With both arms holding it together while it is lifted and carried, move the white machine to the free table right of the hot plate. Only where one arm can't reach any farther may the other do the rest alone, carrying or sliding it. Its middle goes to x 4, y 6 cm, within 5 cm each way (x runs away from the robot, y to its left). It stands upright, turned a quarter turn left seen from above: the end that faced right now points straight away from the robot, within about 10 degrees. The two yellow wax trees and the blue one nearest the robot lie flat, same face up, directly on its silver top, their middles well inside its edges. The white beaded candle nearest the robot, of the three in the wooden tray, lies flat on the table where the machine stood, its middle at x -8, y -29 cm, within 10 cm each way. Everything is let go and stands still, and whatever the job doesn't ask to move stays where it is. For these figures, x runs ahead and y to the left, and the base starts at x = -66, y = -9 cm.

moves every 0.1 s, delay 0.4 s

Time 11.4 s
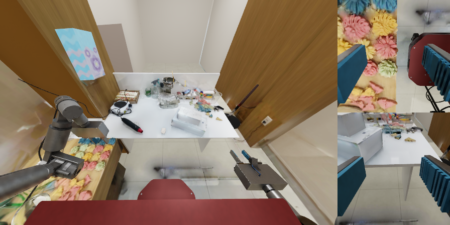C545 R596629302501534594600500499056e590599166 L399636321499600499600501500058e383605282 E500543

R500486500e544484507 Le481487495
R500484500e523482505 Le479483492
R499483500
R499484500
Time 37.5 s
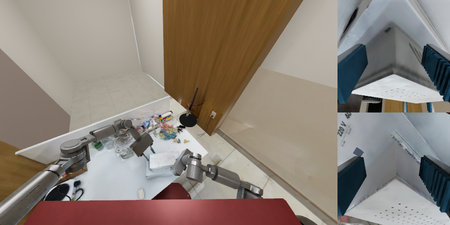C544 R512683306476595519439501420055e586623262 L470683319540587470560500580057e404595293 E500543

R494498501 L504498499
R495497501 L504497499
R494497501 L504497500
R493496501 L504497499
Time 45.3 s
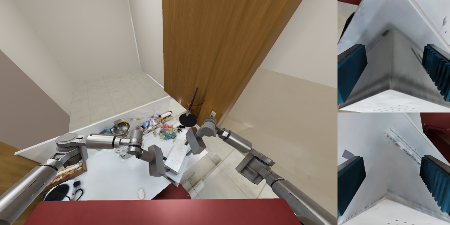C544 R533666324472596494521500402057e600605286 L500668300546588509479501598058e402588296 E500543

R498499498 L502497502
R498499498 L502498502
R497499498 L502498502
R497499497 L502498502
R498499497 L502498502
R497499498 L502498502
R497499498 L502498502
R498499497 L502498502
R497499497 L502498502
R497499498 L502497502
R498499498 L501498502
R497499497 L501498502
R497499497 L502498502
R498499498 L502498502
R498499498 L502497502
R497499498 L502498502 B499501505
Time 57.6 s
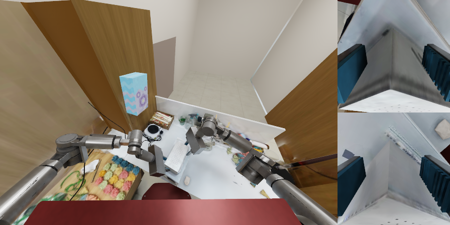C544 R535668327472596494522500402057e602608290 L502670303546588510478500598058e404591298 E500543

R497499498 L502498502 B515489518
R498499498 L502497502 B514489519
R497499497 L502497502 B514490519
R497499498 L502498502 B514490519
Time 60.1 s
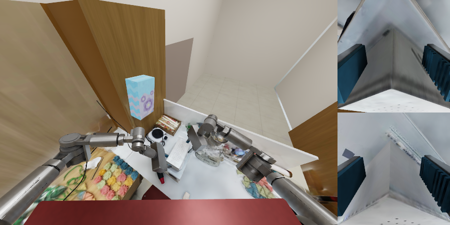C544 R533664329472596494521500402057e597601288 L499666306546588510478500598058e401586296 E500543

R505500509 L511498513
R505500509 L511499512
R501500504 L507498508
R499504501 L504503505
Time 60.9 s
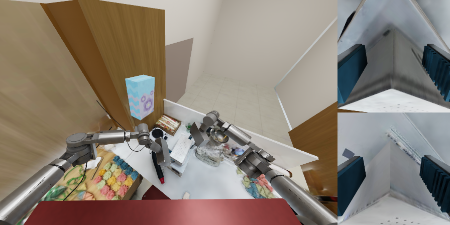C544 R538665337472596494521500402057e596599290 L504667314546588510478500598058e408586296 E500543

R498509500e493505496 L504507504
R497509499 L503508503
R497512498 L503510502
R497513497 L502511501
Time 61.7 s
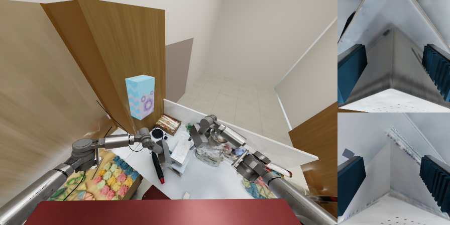C544 R539675339472596494521500402057e592602288 L506678316546588510478500598058e412592293 E500543

R499505499 L500503501
R500506501 L498505499
R501503502 L496503497
R503501503 L494501495
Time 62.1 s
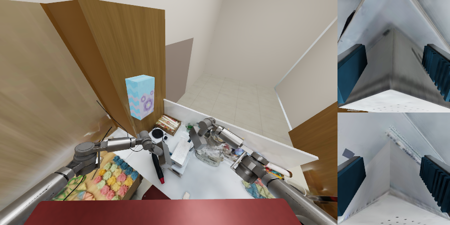C544 R540681339472596494522500402057e591603288 L506683316546588510478500598058e413595291 E500543

R506497504 L491498496
R510494503 L489495497
R507490502 L492490500
R503488501 L497487501
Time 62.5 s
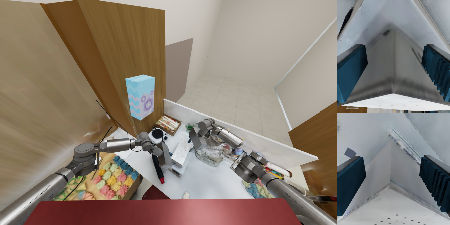C544 R540683339471596493523500403056e590603288 L506684316548587511477500597058e411595291 E500543

R502486500 L499486500
R501486500 L498486500
R502486501e501501499 L498486501
R502486501e501501499 L498486501
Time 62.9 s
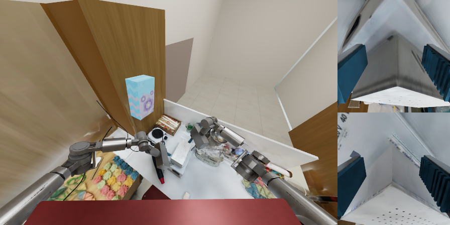C544 R542680340471595492524500403056e592602288 L503681314548587511477500597058e407594292 E500543

R502490500 L499489500
R501489500 L499489500
R501487500 L498487500
R502486501 L498486501
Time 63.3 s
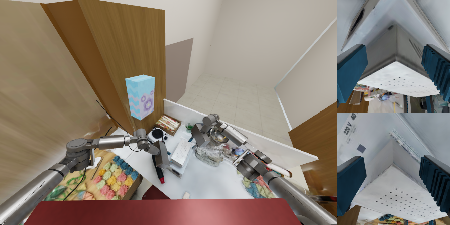C544 R543674340470595492524500403056e593601289 L503675314548587511477500597058e406591293 E500543

R502486501 L499486501
R501486500 L499486500
R501486500 L498486500
R502486501 L498485500
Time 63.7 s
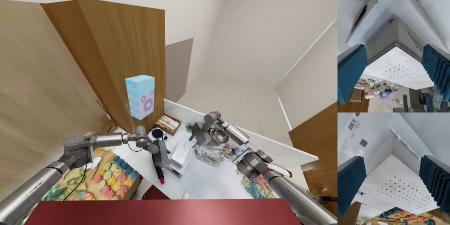C544 R543669340471595492524500403056e594600289 L502670314548587511477500597058e404589295 E500543

R501491501 L499490500
R501491500e497502499 L499491500
R501487500e497501500 L499488500
R501486500 L498486501
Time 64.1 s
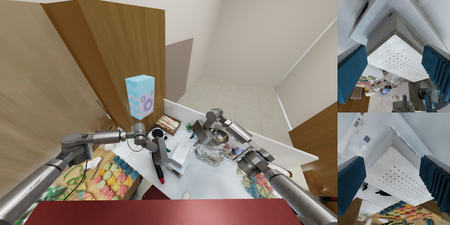C544 R544663340471595492524500403056e595599290 L502664314548587511477500597058e403586296 E500543

R501486500 L498486500
R501486501 L499486500
R501486501 L499485500
R502487500 L499487500
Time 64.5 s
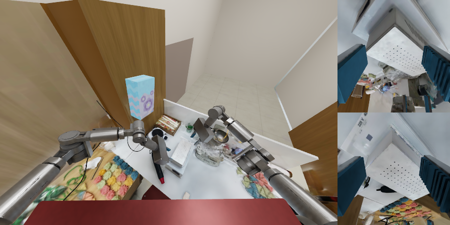C544 R545659340470595492524500403056e595599291 L501660314548587511477500597058e402583297 E500543

R501493500 L499494500
Re496503499
Re496503498
hold
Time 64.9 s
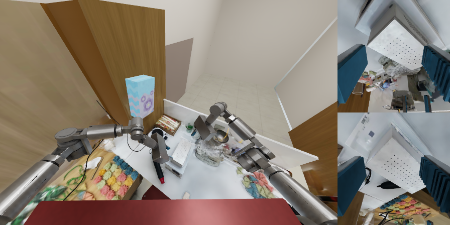C544 R545652340471595492524500403056e596597292 L501653314548587511477500597058e401580298 E500543

hold
hold
hold
hold
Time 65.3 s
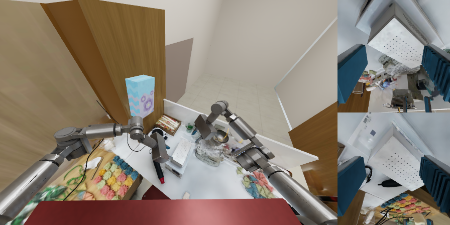C544 R545651341470595493524500403056e595597292 L500652314548587511477500597058e401580299 E500543

L494500501501501501500e497497501
L479501502502504507500e494488504
L458502504503508514500e490476507
L437499506504511520500e485464508
L419494506503513524500e481456507
L406487504500513527500e478449503
L397477499497512529500e477444499
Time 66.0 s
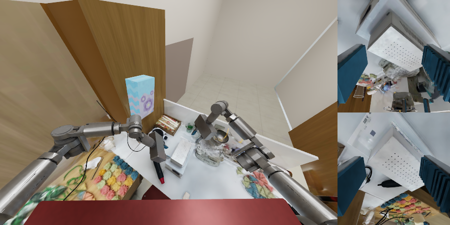C544 R545651341470595493524500403056e595597292 L494652314542590511481497598058e398575300 E500543

L393466491494511528500e476443493
L397457482490508526500e475445487
L405451472487506523500e476448483
L421448467486504518500e478454480
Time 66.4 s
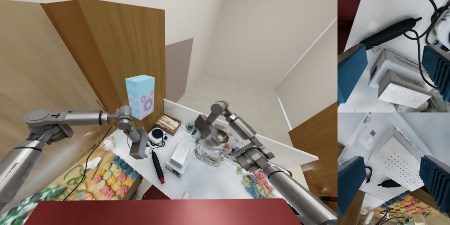C544 R545651341470595493524500403056e595597292 L463650315513599508500492600057e392559302 E500543

L437452463485502514500e481461479
L454459466487501510500e485470481
L469468472490501506500e488479484
L483481483493500503500e492487490
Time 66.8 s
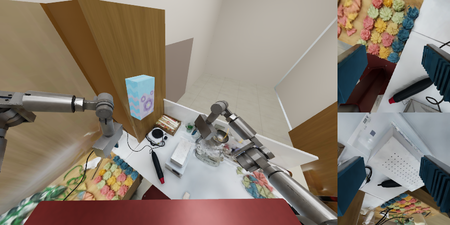C544 R545651341470595493524500403056e595597292 L419633307474596494516510598057e381536297 E500543

L494493494e497495496
L499498499
hold
hold
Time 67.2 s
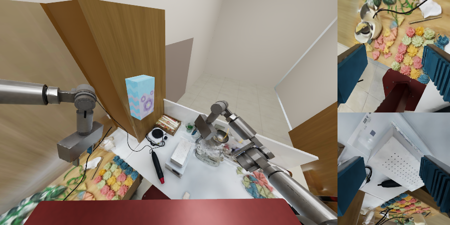C544 R545651341470595493524500403056e595597292 L397615292459588476515532593057e375522289 E500543

hold
R499501496e501504497
R498505486500498502500e500513490
R497508473499496504500e500524481
R500511463498497506500e499532472
R506512457497500507500e499538462
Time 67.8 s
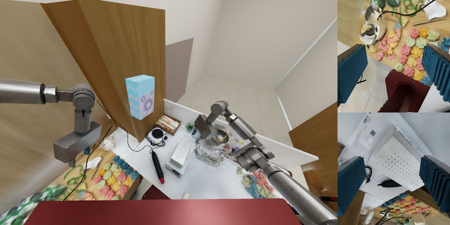C544 R545651340470595493524500403056e595598291 L396613290458587474514535593057e374521288 E500543

R516513453497503506500e498538454
R527515449497507505500e497538446
R536515448497511503500e497533441
R543516446496514500500e497526442
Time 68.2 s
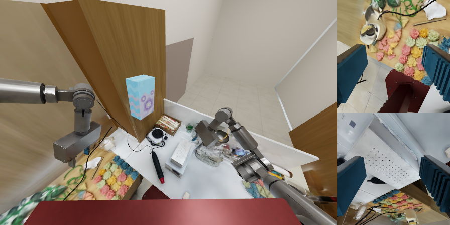C544 R544654330465593490528500404056e595606284 L396613290458587474514535593057e374521288 E500543

R544515446495515499500e497519445
R541512450495514498500e497513452
R532508459495512497500e497507464
R519504475497507498500e498503479
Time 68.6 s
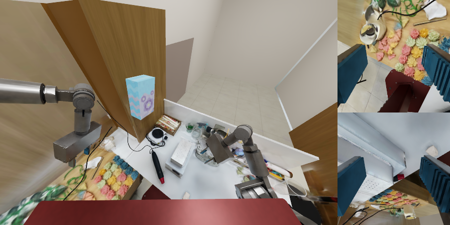C544 R558660307458590491516498401056e594623260 L396613290458587474514535593057e374521288 E500543

R507501490e500501492
hold
hold
hold
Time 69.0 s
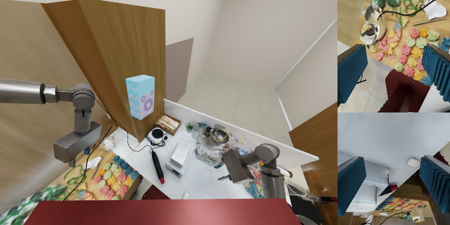C544 R574665288459591493497491400056e593628242 L396613290458587474515535593057e374521288 E500543

hold
R505506498498505500500e501500495
R519522492493519498500e504501480
R541541481487535495500e508500463
R565557463483547491500e511497449
R587563442481553485500e513492440
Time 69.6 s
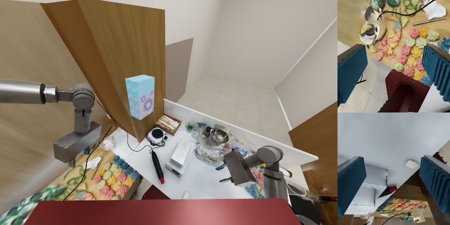C544 R575665286459591493495490401056e594629238 L396613290458587474514535593057e374521288 E500543

R603559420481552480500e513486439
R609546402482548477500e512481441
R601528396484540476500e511478448
R581511411488528479500e508480460
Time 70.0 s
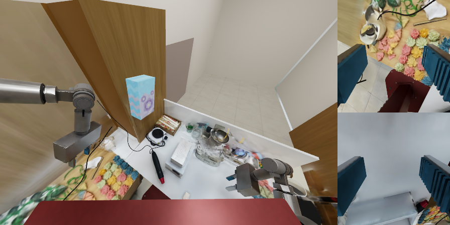C544 R596684275466594496440476424056e597628222 L396613290458587474514535593057e374521288 E500543

R547501443493516487500e505487477
R517499478497506495500e502495492
R503500496
hold
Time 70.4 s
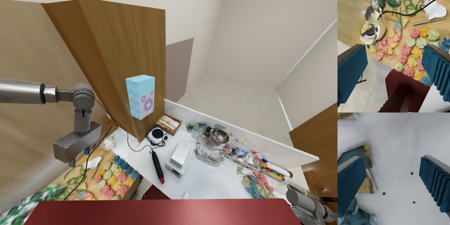C544 R636701240492599488403490480056e602621201 L396613290458587474514535593057e374521288 E500543

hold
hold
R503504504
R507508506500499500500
